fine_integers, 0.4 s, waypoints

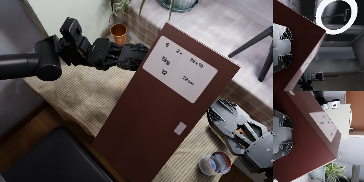R 445 -211 302, 23 95 -19, 97 -23 4, 0. L 431 10 307, 43 -86 26, -89 -45 -1, 0. Camera 189 -185 768, 30 28 -91, 68 -73 0
44483,-21128,30164,-15228,-12442,-12986,0,43060,974,30713,12935,-8060,17070,0

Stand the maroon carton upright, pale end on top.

45022,-19908,31689,-14612,-12618,-13289,0,43625,116,32516,12454,-8240,17270,0
